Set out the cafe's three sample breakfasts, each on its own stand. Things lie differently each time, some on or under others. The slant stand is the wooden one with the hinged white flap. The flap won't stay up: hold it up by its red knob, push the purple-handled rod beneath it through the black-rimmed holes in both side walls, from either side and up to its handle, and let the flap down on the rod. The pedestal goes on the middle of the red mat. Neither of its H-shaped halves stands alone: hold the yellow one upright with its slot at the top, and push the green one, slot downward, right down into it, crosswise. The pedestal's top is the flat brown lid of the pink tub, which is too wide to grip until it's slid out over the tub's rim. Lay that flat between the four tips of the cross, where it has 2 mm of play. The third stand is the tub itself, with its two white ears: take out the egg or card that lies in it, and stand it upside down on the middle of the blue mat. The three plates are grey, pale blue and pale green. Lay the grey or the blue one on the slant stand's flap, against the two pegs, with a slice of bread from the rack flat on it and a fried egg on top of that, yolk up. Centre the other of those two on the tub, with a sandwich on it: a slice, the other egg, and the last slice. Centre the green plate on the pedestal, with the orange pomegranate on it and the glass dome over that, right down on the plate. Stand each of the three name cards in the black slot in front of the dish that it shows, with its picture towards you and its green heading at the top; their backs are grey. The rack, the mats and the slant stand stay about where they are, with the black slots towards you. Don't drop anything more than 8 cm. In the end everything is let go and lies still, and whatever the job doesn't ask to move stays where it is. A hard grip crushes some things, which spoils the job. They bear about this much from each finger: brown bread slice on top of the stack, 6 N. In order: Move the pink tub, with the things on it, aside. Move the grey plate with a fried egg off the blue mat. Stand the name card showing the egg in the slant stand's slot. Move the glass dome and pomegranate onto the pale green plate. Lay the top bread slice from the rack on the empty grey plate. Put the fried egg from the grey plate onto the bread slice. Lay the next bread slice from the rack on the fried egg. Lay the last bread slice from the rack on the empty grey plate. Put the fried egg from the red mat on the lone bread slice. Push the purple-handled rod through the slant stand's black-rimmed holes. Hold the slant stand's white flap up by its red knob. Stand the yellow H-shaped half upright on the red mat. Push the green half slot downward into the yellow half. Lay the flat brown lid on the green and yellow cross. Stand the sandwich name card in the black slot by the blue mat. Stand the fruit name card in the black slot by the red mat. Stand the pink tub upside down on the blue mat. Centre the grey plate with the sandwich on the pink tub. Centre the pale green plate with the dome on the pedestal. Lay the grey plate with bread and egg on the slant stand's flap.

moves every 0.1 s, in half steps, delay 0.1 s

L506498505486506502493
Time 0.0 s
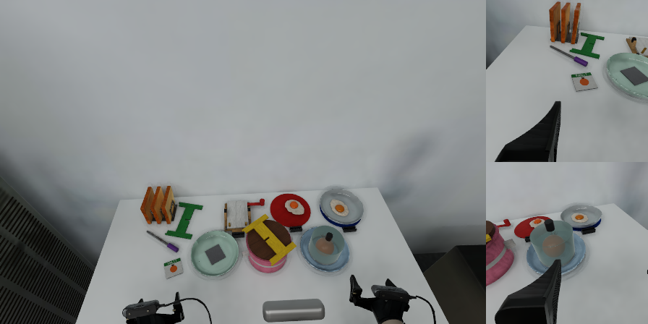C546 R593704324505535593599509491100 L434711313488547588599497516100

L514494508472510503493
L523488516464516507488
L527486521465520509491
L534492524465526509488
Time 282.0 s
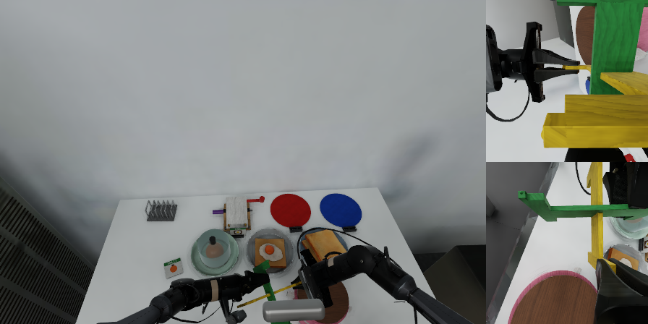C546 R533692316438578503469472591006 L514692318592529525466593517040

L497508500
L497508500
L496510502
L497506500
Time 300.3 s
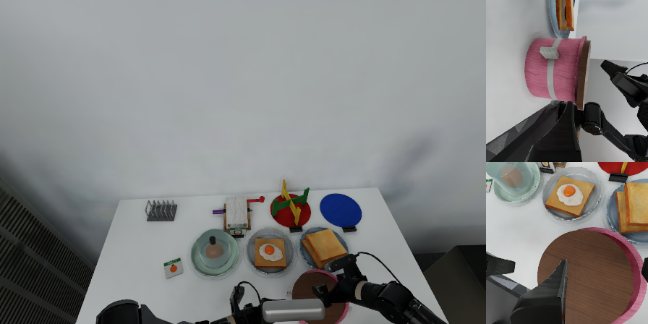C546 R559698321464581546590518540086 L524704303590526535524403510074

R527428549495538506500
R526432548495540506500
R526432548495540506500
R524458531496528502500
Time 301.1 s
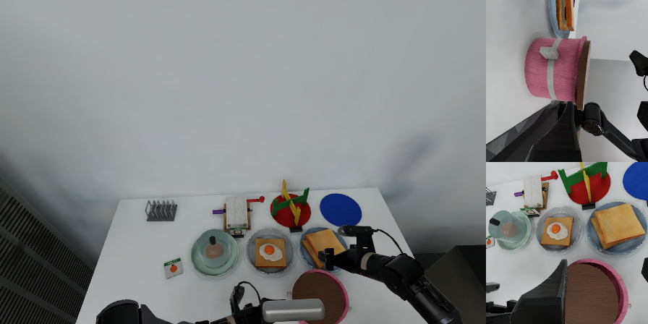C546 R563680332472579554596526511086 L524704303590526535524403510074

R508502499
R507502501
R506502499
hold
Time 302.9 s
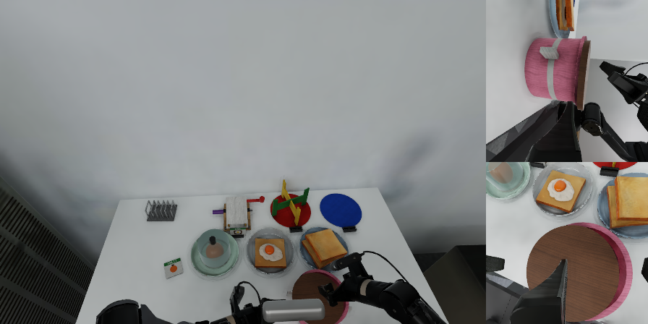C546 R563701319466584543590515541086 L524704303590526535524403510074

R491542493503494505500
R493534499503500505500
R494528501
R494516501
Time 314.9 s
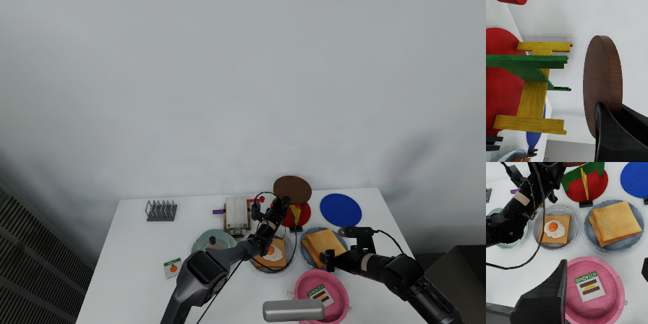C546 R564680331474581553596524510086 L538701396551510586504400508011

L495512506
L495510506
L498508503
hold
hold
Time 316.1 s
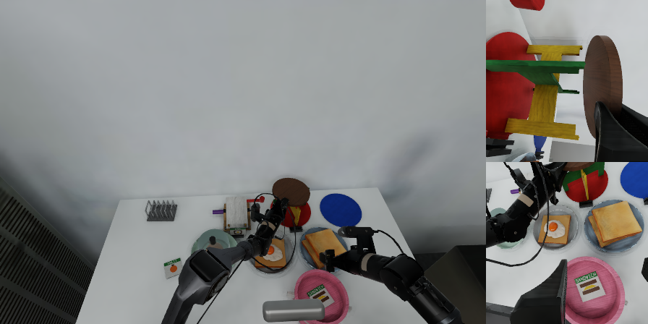C546 R564680331474581553596524510086 L538706397550512586506401511011

L508502496
L507500498
L505502497
L505504497
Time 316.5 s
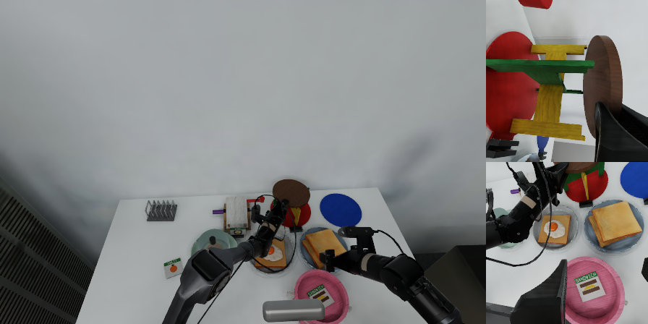C546 R564680331474581553596524510086 L538708397550512586507401510011

L505504497
L505502497
L505498497
L505498497
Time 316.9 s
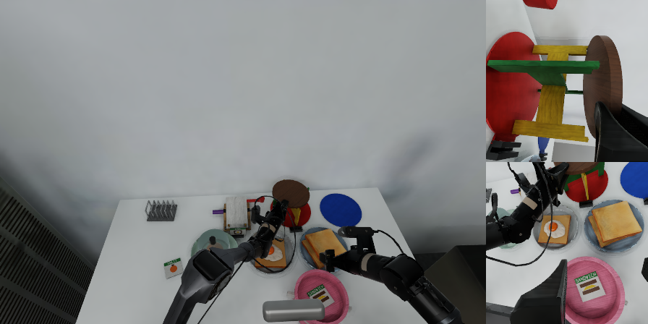C546 R564680331474581553596524510086 L538709398550512586506401510011

L505498497
L504498495
L504498495
L502496497
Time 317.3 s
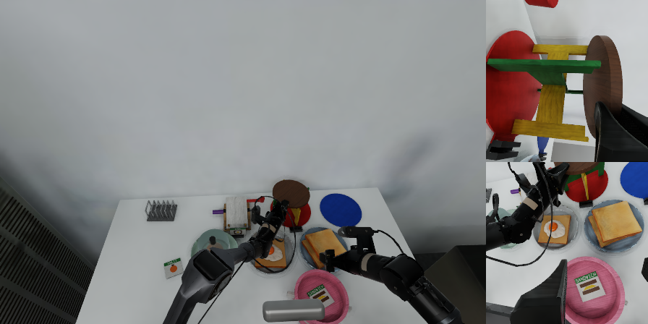C546 R564680331474581553596524510086 L539709397550511586505401510011

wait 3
L499502502
L499502504
L499504504
L498504506
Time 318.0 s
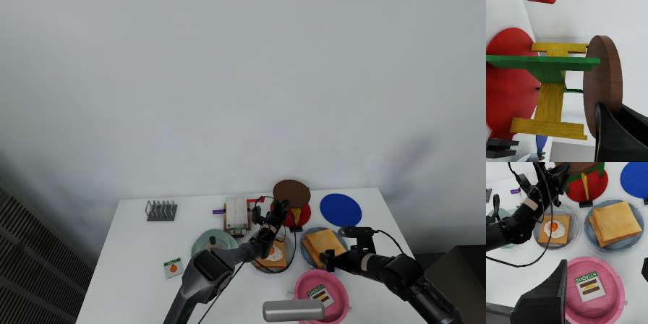C546 R564680331474581553596524510086 L539709397550511586504401510011

L499502507
L501502508
L500502510
L498502509
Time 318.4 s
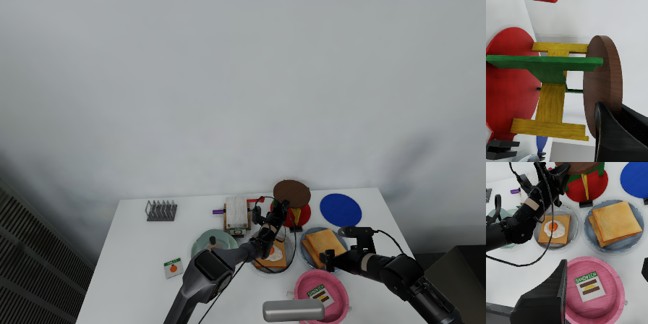C546 R564680331474581553596524510086 L539709397550510586504401510011

L499500507
L499502507
L499502507
L498502509
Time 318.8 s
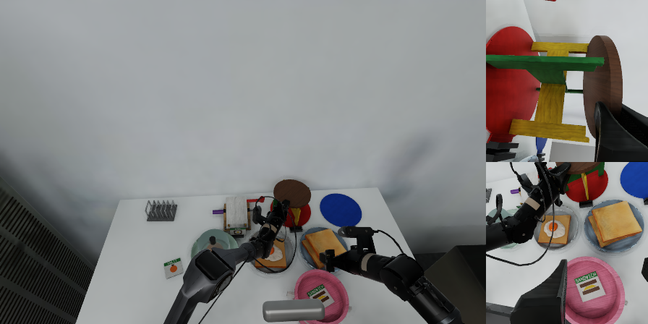C546 R564680331474581553596524510086 L540709398550510586503401510011

L501500506
L501500506
L499502504
L499502504
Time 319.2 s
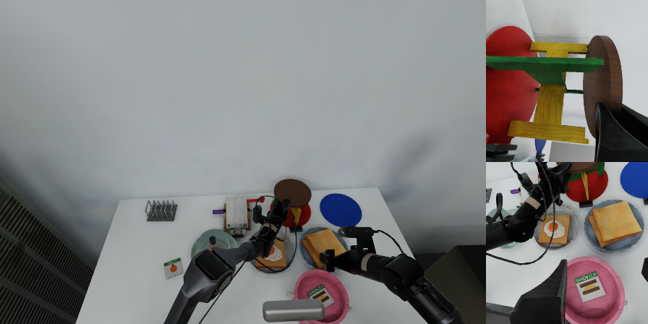C546 R564680331474581553596524510086 L540709398550510586503400509011

hold
L500504503
hold
hold
hold
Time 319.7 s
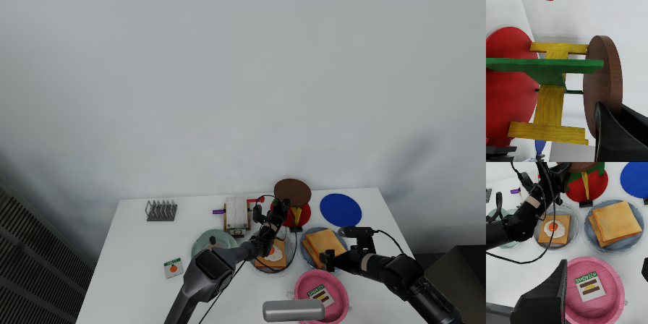C546 R564680331474581553596524510086 L540709399550510586504401509011

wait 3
L502500497
L504500495
L504500495
hold
L501500498
L502500497
L503500500
hold
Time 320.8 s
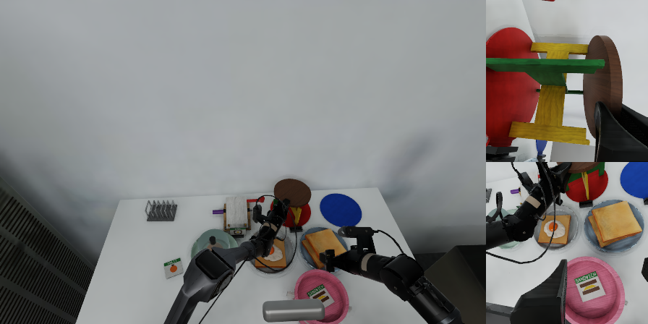C546 R564680331474581553596524510086 L540709399550510586504401509011

hold
L502500501
hold
hold
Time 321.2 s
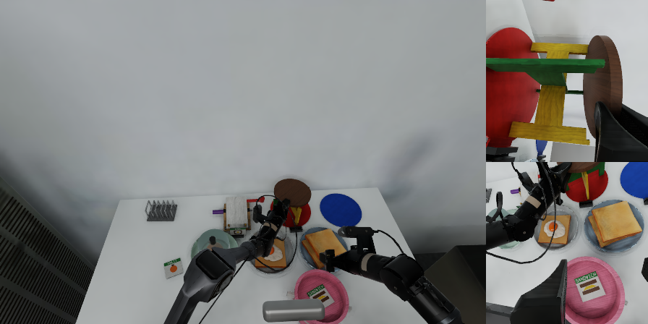C546 R564680331474581553596524510086 L540709399550510586504401510011

L500500503
L499500504
hold
hold
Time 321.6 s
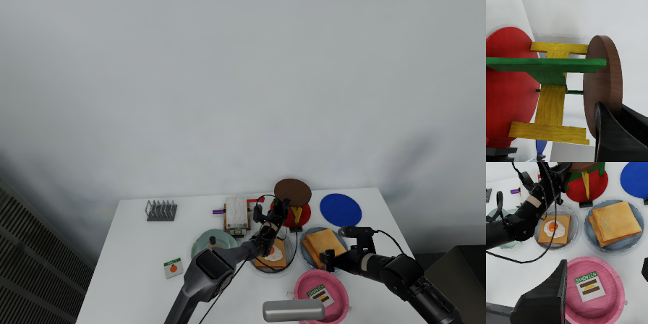C546 R564680331474581553596524510086 L540709399550510586504401510011

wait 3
L499500502500500500514
L499500502500500500508
L499500502500500500505
hold
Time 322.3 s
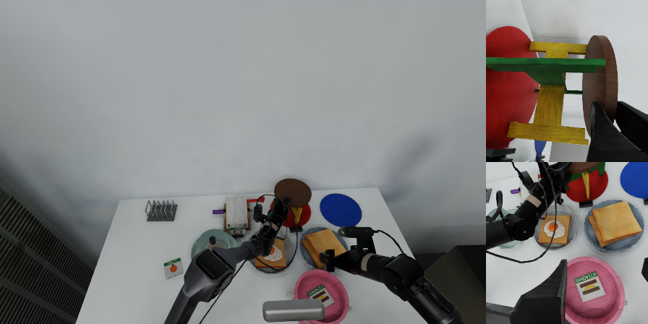C546 R564680331474581553596524510086 L540709399550510586504401509020

hold
hold
hold
L501502498499500502516
L501502498499500502516
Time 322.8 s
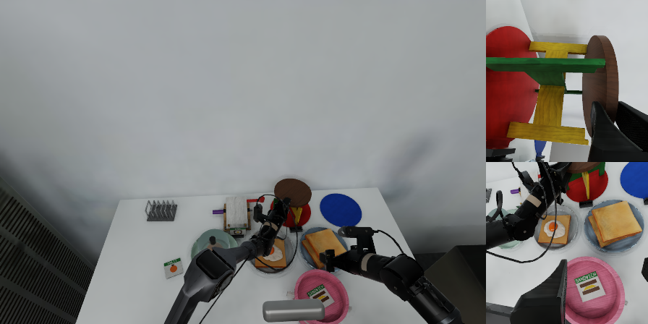C546 R564680331474581553596524510086 L541709399550510586504401509022

L498502499499500502509
hold
hold
hold
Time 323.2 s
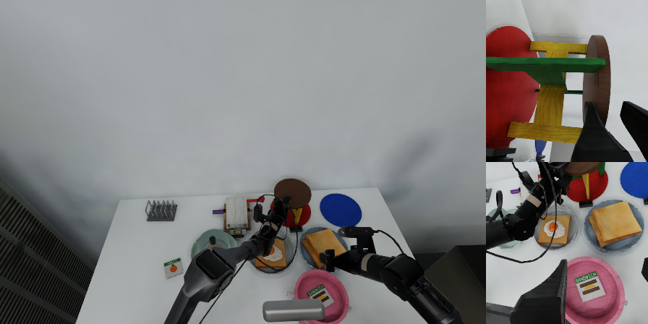C546 R564680331474581553596524510086 L541709399550510586504401510034

L500500500500500500512
L500500500500500500512
L500500500500500500506
hold
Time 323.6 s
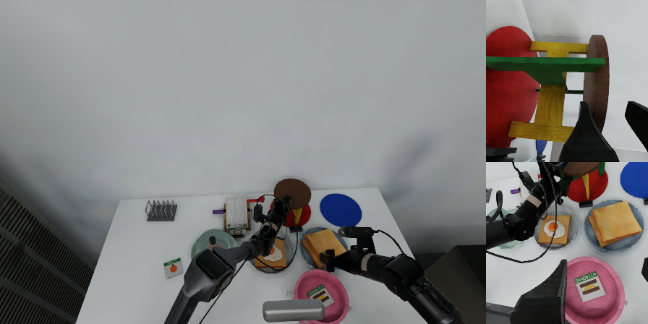C546 R564680331474581553596524510086 L541709399550511586504401510046

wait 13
R517476508512502501507 L491498483
R535452514523506503507 L483498464
R536448516525504504500 L481496462
R545450520526506500500 L480492457501502498506
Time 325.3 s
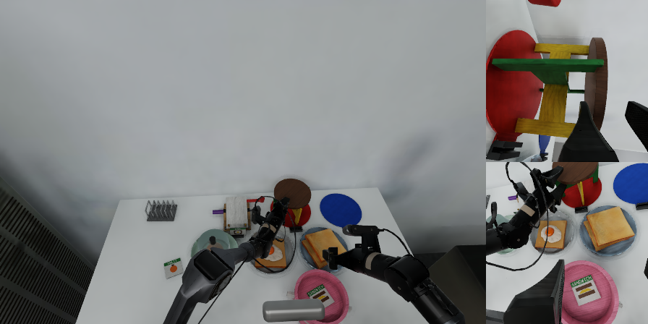C546 R568677333476578558597523508092 L538709397550512586506401511046

R554456525525510494500 L483488451501502498506
R556462523523510493500 L483488451
R563470526521510489506 L495484451499508507508
R567476527520510485506 L505482451498514516508
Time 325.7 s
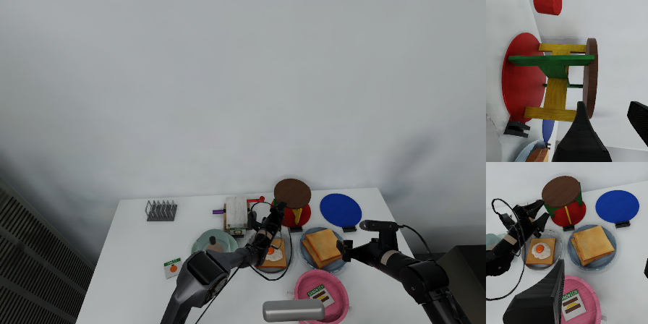C546 R578671337483571569598519504094 L534708390550513586507401511053

R566480529516510482500 L511482453498516522500
R568490530512510481500 L517490452496518528500
R572498531508510481500 L518498451495518529500
R569506531505508481500 L517504452493518528500
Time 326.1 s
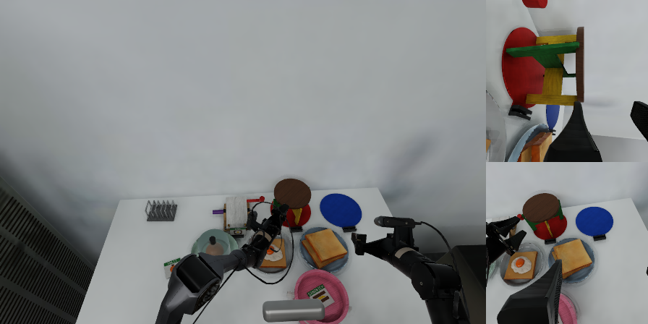C546 R590669341496566575600510497098 L535704384555519582518402510059

R562526531497504485500 L517504452495520529500
R561542530490502487500 L518506451495522529500
R553552526486502492500 L516506454496520528500
R530538516491500495500 L518506448498522532507
